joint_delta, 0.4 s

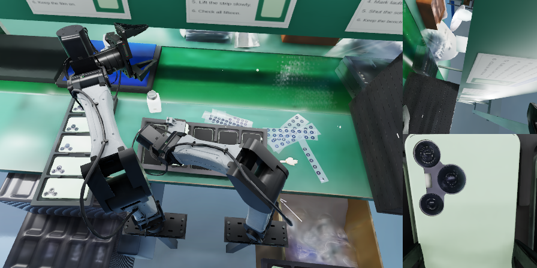R joints 62 100 68 -37 31 58, 260 124 87, 60 1 -80, -3 -100 -4, 71. L joints 28 86 85 -11 75 -90, 399 195 404, 67 -74 -6, 20 10 97, 97. Camera -126 16 832, 51 2 -86, 7 -100 1

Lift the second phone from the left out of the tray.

R491363456533459514489 L500500500500500500501
